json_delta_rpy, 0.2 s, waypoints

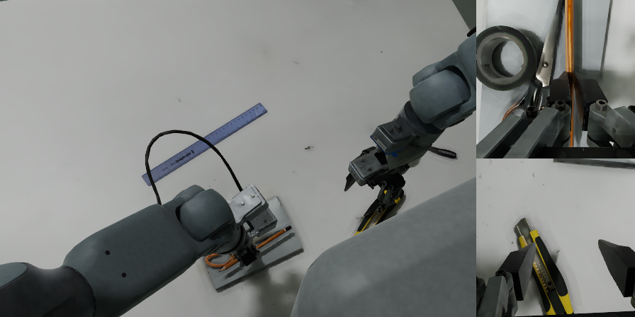R 320 -197 87, -3 35 -94, 100 9 0, 61. L 335 19 40, 4 -33 -94, -99 -12 0, 7. Camera 2 215 1124, 42 -21 -88, -44 -90 0

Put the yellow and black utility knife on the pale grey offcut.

{"right": {"position": {"x": -5.3, "y": -24.1, "z": -2.7}, "rotation": {"roll": -0.7, "pitch": 0.1, "yaw": 5.3}, "grip": 0.59}, "left": {"position": {"x": 0.3, "y": -0.6, "z": 0.3}, "rotation": {"roll": -0.1, "pitch": 0.0, "yaw": 0.1}, "grip": 0.00}}
